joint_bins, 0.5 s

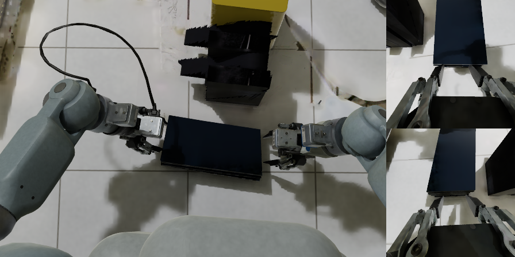R joints -56 49 -13 84 -12 -3 -54, 288 -120 57, -4 55 -83, 100 7 0, 56. L joints 61 -55 1 -82 20 2 61, 301 116 56, -4 -55 -83, -100 7 0, 56. Camera 99 36 1434, 16 1 -99, 7 -100 0

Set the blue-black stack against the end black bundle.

140 131 131 107 132 140 121 140 108 113 135 148 133 129 132 142
